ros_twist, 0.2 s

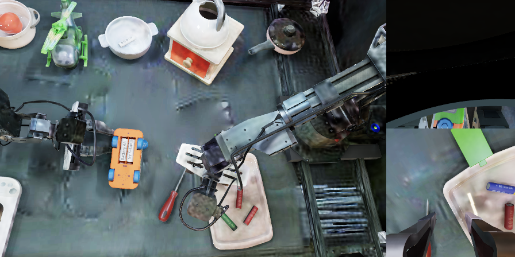R -121 -148 49, -2 1 -100, -38 -92 0, 40. L -35 58 14, -4 -91 -41, 98 -11 16, 22. Camera -253 3 713, 33 -18 -92, -7 -98 17

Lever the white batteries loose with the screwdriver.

right_twist: {linear: {x: -0.024, y: 0.024, z: 0.004}, angular: {x: 0.00, y: -0.03, z: -0.20}}
right_gripper: {position: 0.039}
left_twist: {linear: {x: 0.000, y: 0.000, z: 0.000}, angular: {x: 0.00, y: 0.00, z: 0.00}}
left_gripper: {position: 0.000}
